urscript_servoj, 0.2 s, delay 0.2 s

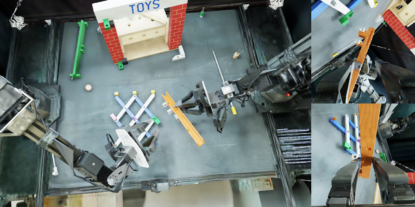R joints 13 0 63 6 -46 -68, -73 -75 111, -15 93 -32, 37 35 86, 19. L joints -42 27 9 67 78 97, -135 16 124, 71 -56 -42, 68 41 60, 36. Camera -290 14 818, 32 -2 -95, -8 -100 -1
servoj([0.2287, 0.0073, 1.1041, 0.1070, -0.8031, -1.1836]) # right
rq_move(173) # right
servoj([-0.7262, 0.4799, 0.1490, 1.1737, 1.3596, 1.6983]) # left
rq_move(101) # left

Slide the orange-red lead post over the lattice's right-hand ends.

servoj([0.2368, 0.0149, 1.0982, 0.1354, -0.8347, -1.1751]) # right
rq_move(228) # right
servoj([-0.7353, 0.5932, 0.1050, 1.4623, 1.4229, 1.7830]) # left
rq_move(68) # left
